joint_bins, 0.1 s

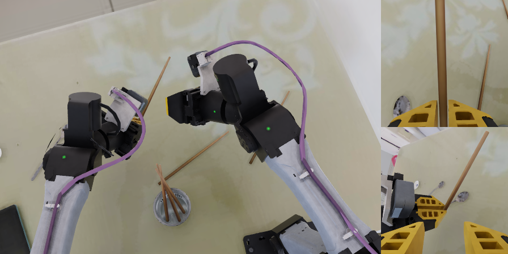R joints 19 76 73 -39 -28 27, 321 -32 278, 47 66 -58, 28 -74 -62, 33. L joints -17 80 63 -38 24 20, 319 63 183, 39 -55 -74, -73 -68 12, 5. Camera 51 -4 1060, 26 -5 -96, -20 -98 0

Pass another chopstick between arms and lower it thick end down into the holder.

128 132 133 126 128 131 94 129 126 126 129 130 128 1
